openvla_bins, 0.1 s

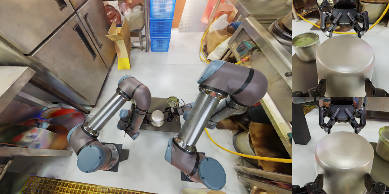R 177 197 966, -72 39 57, -8 -87 49, 78. L 53 209 968, 80 23 55, 9 87 -49, 74. Camera 1204, -6 -49 -87

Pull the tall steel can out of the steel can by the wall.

128 128 128 128 128 128 226 128 128 128 128 128 128 213
